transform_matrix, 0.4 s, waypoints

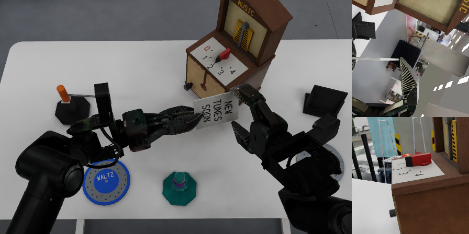R 493 -118 210, 78 47 -42, -41 -12 -90, 94. L 456 -48 216, 26 -97 0, -88 -24 42, 3. Camera 139 -4 858, 44 1 -90, 0 -100 -1
right matrix: 0.471 -0.411 0.781 0.493 -0.876 -0.117 0.467 -0.118 -0.100 -0.904 -0.415 0.210; gripper: 0.094
left matrix: 0.407 -0.875 0.260 0.456 0.107 -0.237 -0.966 -0.048 0.907 0.421 -0.003 0.216; gripper: 0.003

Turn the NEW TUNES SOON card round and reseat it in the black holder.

right matrix: 0.471 -0.410 0.781 0.479 -0.877 -0.118 0.466 -0.126 -0.099 -0.904 -0.416 0.217
left matrix: 0.408 -0.875 0.260 0.456 0.107 -0.237 -0.966 -0.048 0.907 0.422 -0.003 0.216; gripper: 0.000
